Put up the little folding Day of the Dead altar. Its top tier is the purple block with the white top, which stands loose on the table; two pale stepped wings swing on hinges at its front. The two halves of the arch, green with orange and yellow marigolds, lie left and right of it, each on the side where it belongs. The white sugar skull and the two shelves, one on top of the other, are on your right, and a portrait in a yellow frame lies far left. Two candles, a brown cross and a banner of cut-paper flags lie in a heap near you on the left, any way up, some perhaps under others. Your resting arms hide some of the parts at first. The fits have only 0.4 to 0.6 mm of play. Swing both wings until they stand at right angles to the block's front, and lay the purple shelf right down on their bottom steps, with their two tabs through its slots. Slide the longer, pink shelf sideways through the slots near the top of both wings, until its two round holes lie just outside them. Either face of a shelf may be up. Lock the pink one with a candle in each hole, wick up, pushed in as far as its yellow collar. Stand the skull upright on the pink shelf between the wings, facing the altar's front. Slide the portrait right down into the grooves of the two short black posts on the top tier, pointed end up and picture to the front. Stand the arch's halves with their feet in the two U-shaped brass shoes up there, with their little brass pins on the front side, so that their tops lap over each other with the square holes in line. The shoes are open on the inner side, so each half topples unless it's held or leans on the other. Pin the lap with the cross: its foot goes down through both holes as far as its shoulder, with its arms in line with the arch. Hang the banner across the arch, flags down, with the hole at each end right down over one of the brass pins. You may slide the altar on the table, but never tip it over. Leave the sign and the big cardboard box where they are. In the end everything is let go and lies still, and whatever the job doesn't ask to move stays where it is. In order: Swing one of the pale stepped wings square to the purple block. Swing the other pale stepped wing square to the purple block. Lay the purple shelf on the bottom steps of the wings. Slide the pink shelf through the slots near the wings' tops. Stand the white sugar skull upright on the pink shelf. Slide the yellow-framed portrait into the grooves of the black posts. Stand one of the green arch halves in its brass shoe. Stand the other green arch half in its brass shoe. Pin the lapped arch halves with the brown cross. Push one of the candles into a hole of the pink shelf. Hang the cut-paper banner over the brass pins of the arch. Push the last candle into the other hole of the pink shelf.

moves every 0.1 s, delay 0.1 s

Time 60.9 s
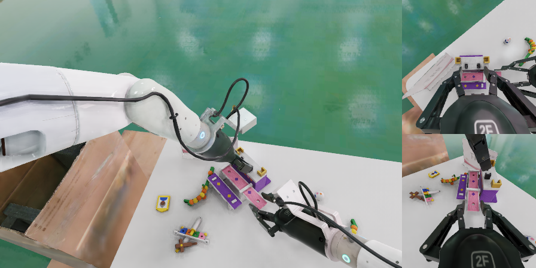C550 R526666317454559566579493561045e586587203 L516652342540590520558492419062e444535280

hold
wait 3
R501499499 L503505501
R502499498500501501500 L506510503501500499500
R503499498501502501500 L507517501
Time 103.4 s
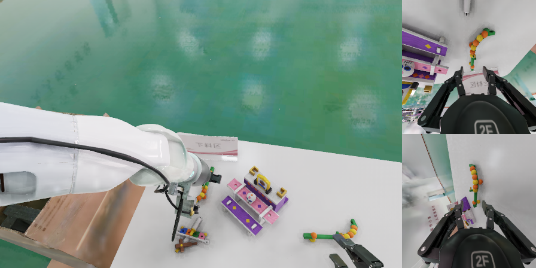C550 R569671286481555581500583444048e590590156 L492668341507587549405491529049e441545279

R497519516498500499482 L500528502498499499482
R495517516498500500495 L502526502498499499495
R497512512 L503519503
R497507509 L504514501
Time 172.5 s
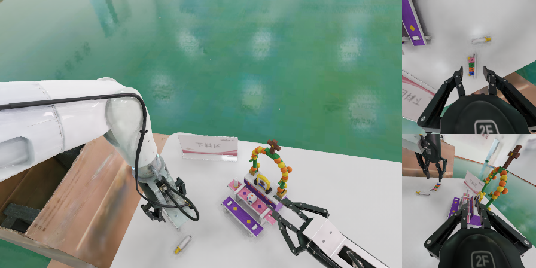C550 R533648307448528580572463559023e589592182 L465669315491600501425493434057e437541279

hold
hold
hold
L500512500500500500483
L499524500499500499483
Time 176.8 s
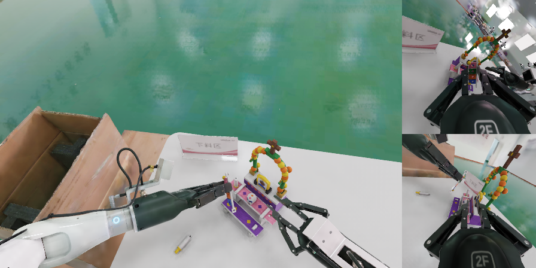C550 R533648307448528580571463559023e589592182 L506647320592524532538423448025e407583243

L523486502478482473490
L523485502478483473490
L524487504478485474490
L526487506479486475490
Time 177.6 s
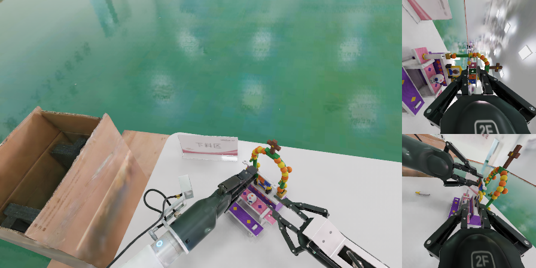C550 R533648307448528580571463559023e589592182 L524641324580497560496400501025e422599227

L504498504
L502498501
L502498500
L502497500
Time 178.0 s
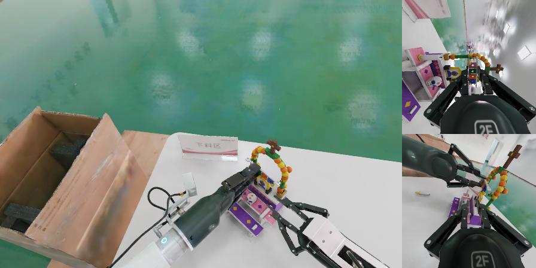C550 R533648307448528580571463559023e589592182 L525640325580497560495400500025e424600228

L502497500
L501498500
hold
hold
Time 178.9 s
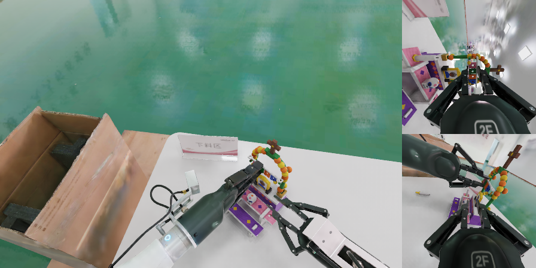C550 R533648307448528580571463559023e589592182 L527640326580498560496400501025e424600228

L500502501
L498506501
L500503500
L501501499
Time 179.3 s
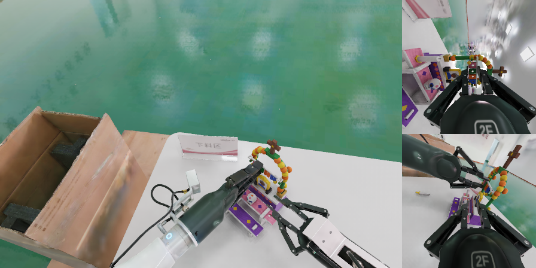C550 R533648307448528580571463559023e589592182 L527641327579499561497400502025e425600229

L501502499
L501504499
L500504499
L500503499
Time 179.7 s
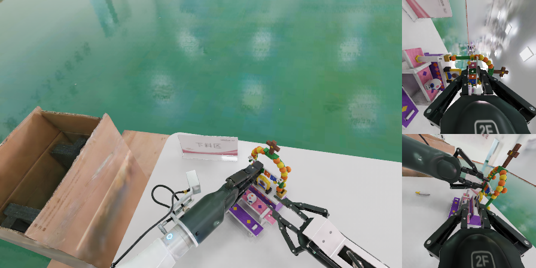C550 R533648307448528580571463559023e589592182 L527642327579499561497400502025e425600229

L500503499
L501502499
L500503499
L500503499
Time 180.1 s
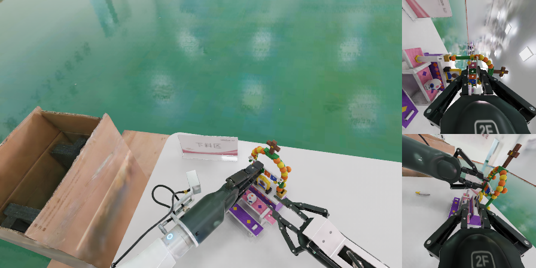C550 R533648307448528580571463559023e589592182 L527642327579498561496400502025e426600229

L500502499
L500502500
L500502500
hold
L500498500
L500497500
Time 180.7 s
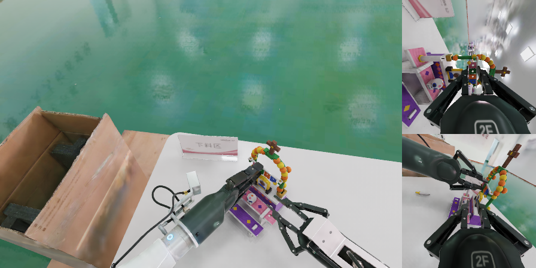C550 R533648307448528580571463559023e589592182 L527643327579499561497400503025e426600229

L500498500
hold
hold
hold
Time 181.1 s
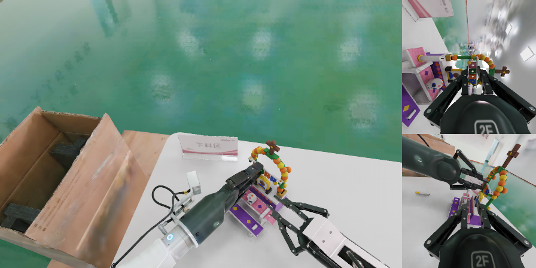C550 R533648307448528580571463559023e589592182 L527643327579499561497400502025e426600229

hold
L500501500
L500503500
L501504500
L501503500
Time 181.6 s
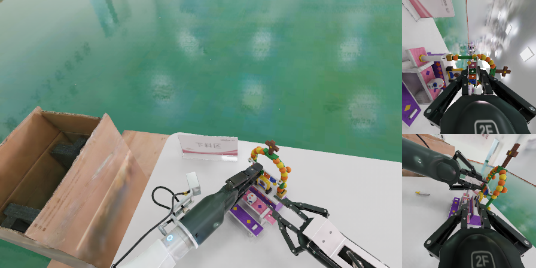C550 R533648307448528580571463559023e589592182 L527643327579499561497400503025e427600229

L501502500500500500514
L500501501500500500507
L500501501500500500505
hold
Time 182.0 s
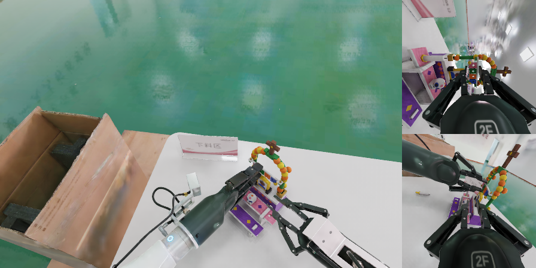C550 R533648307448528580571463559023e589592182 L527644327579499561497400503032e427600229

hold
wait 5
R503499501498501502500
R507499503496501503500
R516497508491503506500
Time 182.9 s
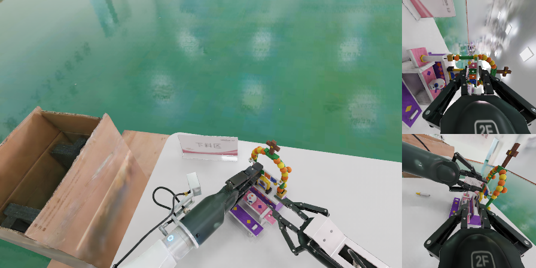C550 R533648307448529580573466560023e590591183 L527644327579499561497400502032e428600230

R523495511486504509500
R526495516485504509500
R525496518484504509500
R511501515490503505500
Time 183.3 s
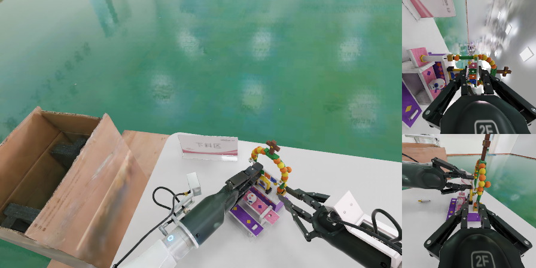C550 R542646313448537577579489560023e596584190 L527644327579499561497400502032e428600230

R499503513
R492507506
R495503504
R498502501
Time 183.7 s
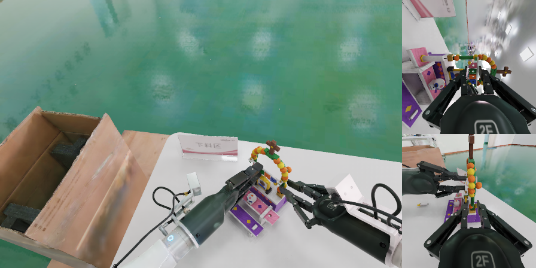C550 R542647317448540576581494559023e596581196 L527644327579499561497400502032e428600230

hold
hold
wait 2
R498502502
R496503504
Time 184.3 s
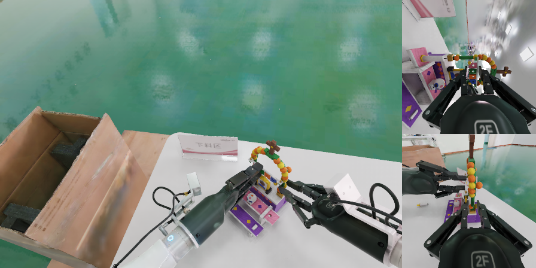C550 R542647318448540576581494559023e596582197 L527644327579499561497400502032e428600230

R496501503
R497501503
R498502504
R498502502500500500476
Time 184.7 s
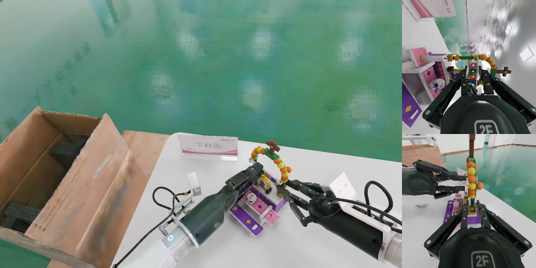C550 R541648319448540575581494559023e595582198 L527644327579499561497400502032e428600230

R499501500500500500476
R500500500500500500486
R500500499500500500490
R500501499500500500490
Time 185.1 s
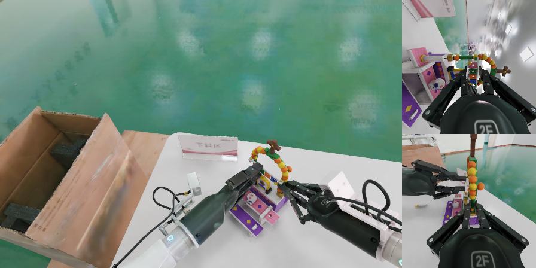C550 R541648320448540576581494559010e594582199 L527644327579499561497400502032e428600230

R500500499500500500490
R500500499
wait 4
R499499500
R500499499500501500490
R501500499499501499490
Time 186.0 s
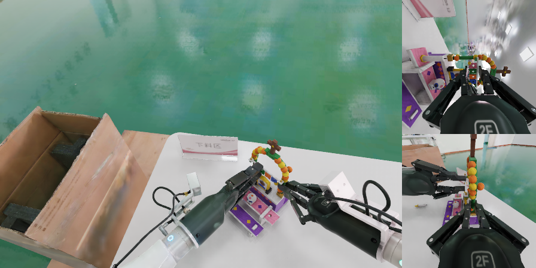C550 R541648319449540576581494558010e595582198 L527644327579499561497400502032e428600230

R502501498498501498490
R502500498499501498490
R502500498
R501502499e505495500
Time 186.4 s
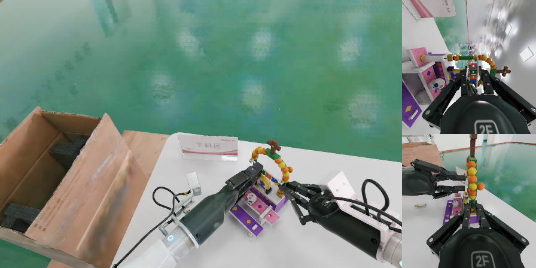C550 R541648319450542576582493557010e597581197 L527644327579499561497400502032e428600230

R501502499e505495501
R501502500
R501501500499501499514
R501501499499500499514
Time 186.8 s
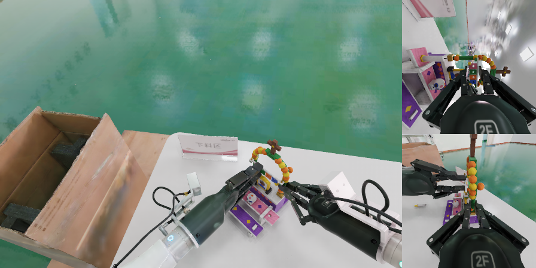C550 R541648319450542576582494557011e597580197 L527644327579499561497400502032e428600230

R501500499500500499512
R503499502
R502499502
hold
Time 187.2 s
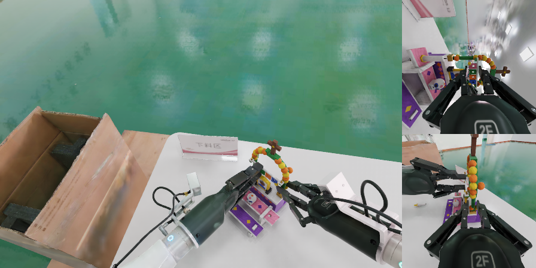C550 R541648318451543576582493557023e598579197 L527644327579499561497400502032e428600230

hold
hold
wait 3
R502499496 L496500496
R504497494 L492499492
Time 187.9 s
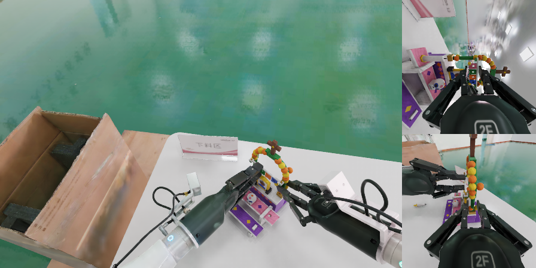C550 R541648319451543576582493557023e599579197 L527644327579499561496400502032e427600230

R510496486 L479504483501504503524
R514494481499501501500 L468508478501507507524
R517507479495504503500 L463514477503516515517
R516519480492507504500 L464520479503524521505
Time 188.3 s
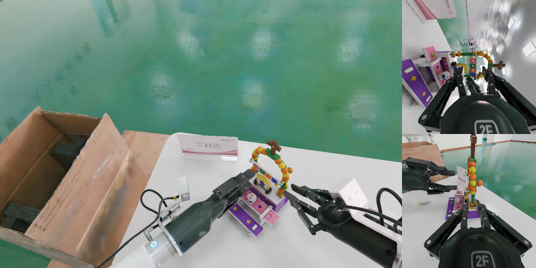C550 R545647313451543576583495556023e602577191 L519645319585503553502400501053e417596231

R513529479490508504500 L462518487504526525500
R512531480490508505500 L466514488504526525500
R512531481490508505500 L468514487503525525500
R513532481490508505500e502498497 L470513488503524526500
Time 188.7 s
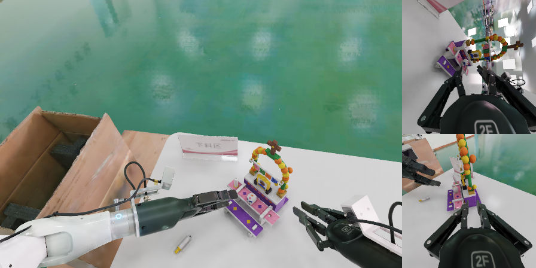C550 R550657305456550575588507547023e604577186 L505653312593532520534406492056e406578249

R512529483491507504500e502498499 L472512489503523527500
R512526486491507504500 L472512490502523527500
R508517491494505502500 L474511490502523527500
R505513493496503501500 L477511489503522528500
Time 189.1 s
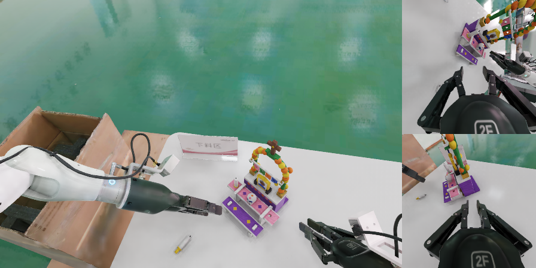C550 R555668298461557572592518536023e604577186 L491660306572568490564428472056e412557266

R501505497 L478510489503521528500
R501503498 L476511491504521529500
L476511489504520530500
L476512488504518530500
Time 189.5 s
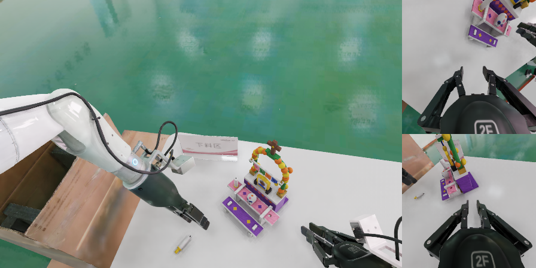C550 R555669298461558571592519535023e604577185 L482664302539590478576456453056e425544276

L477512491504515528500
L480511491504513525500
L487507491502509517500e538501502
L492504494501506511500e524506500
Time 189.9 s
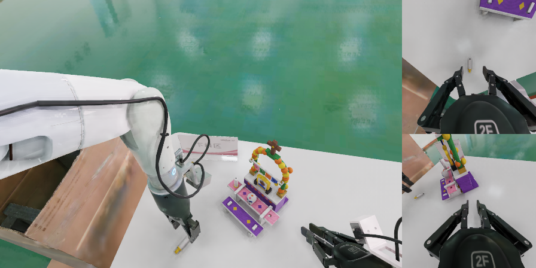C550 R555670298461558571592519534023e604577185 L472668298496598480576490436056e446537280

L495503497501502505500
L500502497
hold
hold
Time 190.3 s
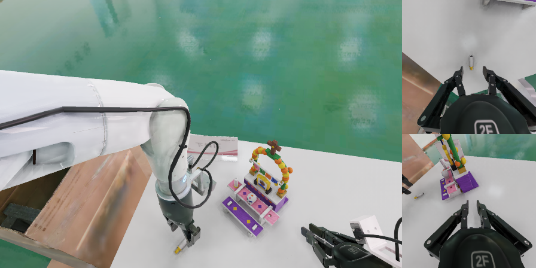C550 R555670298461558571592519534023e604577185 L471668297492598481576494435056e450538280

hold
L500513500500500500475
L499525500500500499475
L499529496500501499483
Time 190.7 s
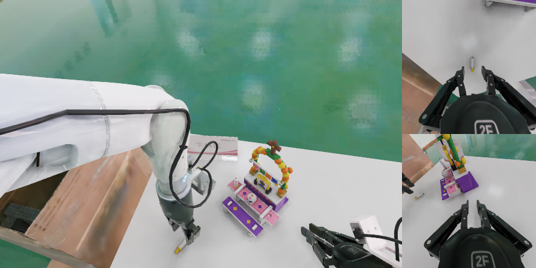C550 R555670298461558571592519534023e604577185 L471671298492598482576494435042e450540280

L499527496
L499520497
L499514497
L500507498
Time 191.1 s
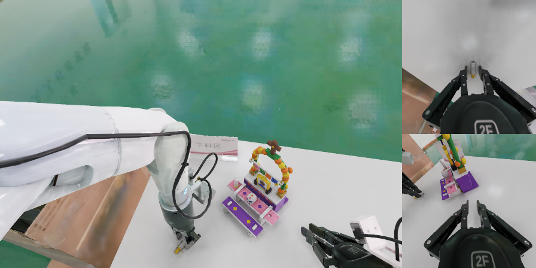C550 R555670298461558571592519534023e604577185 L471680297493598482576494435032e451547278

L501503498
L502501498500500500468
L501501498500500500468
L501501499500500500480
